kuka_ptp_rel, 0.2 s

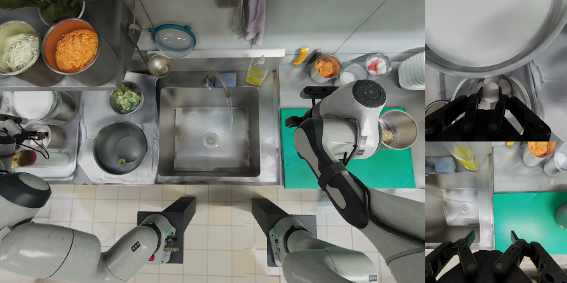R joints 3 -12 -2 -140 0 128 0, 456 -302 240, 0 1 -100, 0 -100 -1, 88. L joints 45 41 11 -94 -27 139 83, 449 880 82, 24 0 -97, -17 -99 -4, 41. Camera 299 0 1018, 12 5 -99, 1 -100 -5

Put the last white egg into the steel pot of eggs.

R: GRIP(87.7)
L: PTP_REL {A1 -0.06, A2 0.02, A3 0.01, A4 0.02, A5 0.00, A6 -0.01, A7 -0.06}
L: GRIP(21.0)
